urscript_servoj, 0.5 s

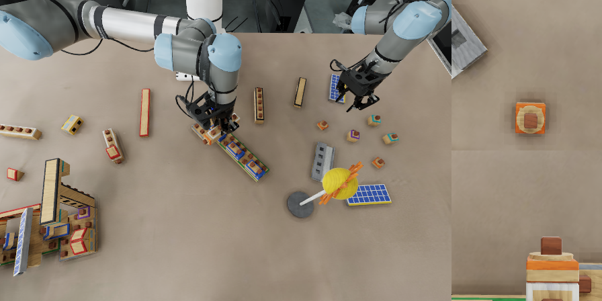R joints 26 -34 79 -93 105 122, 426 41 86, 0 -1 -100, -78 -63 0, 32. L joints -44 -80 -118 -109 -119 5, 359 488 121, 0 0 -100, -87 -48 0, 50. Camera 800 5 697, -43 7 -90, 6 100 5
servoj([0.4525, -0.5982, 1.3803, -1.6278, 1.8368, 2.1222]) # right
rq_move(162) # right
servoj([-0.7705, -1.4025, -2.0548, -1.8957, -2.0703, 0.0906]) # left
rq_move(111) # left

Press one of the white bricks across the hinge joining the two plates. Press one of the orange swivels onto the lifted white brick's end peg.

servoj([0.4493, -0.5989, 1.3708, -1.6174, 1.8347, 2.1247]) # right
rq_move(255) # right
